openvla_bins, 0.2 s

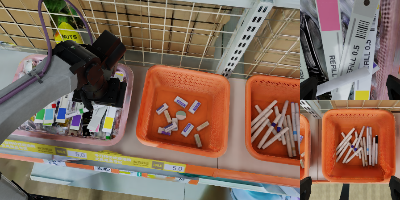R 365 29 533, 5 -9 99, 99 12 -4, 90. L -126 -4 731, 4 28 96, 99 13 -8, 79. Camera 803, 0 -37 -93

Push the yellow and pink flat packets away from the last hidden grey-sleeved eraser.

128 128 128 128 128 128 255 128 127 128 128 128 128 227
